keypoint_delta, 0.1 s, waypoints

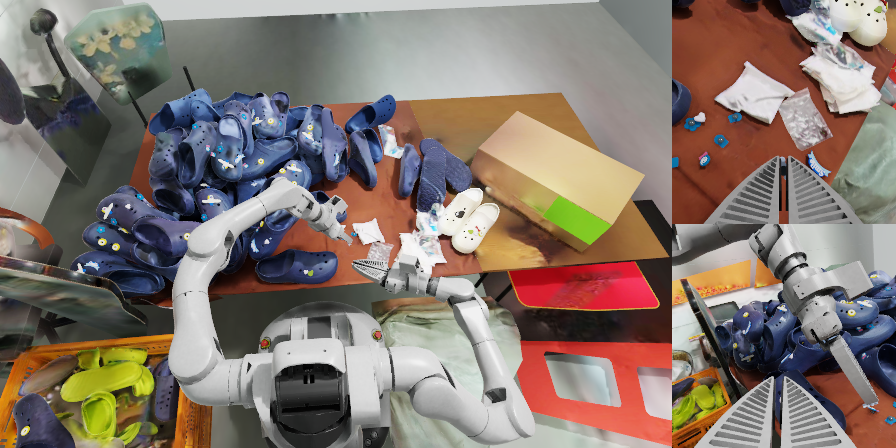R 62 1071 541, -91 18 38, 41 22 88, 7. L 42 1168 695, 48 87 10, 65 -28 -70, 5. Camera 1298, 0 84 55, 100 1 0

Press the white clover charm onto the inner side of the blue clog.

R500500511498494496492488490 L480487497522484499528487489
